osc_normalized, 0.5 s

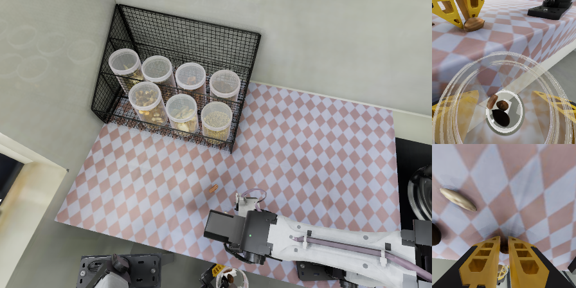R 69 -47 13, -1 -2 -100, -5 -100 2, 10. L -39 -13 -55, 56 -69 -47, -77 -63 1, 81. Camera 56 40 694, 39 -2 -92, -3 -100 1

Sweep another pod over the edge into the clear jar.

[-0.189, 0.020, -0.056, -0.030, 0.003, -0.319, 0.79, -0.001, -0.001, 0.001, -0.001, 0.006, -0.003, -0.50]
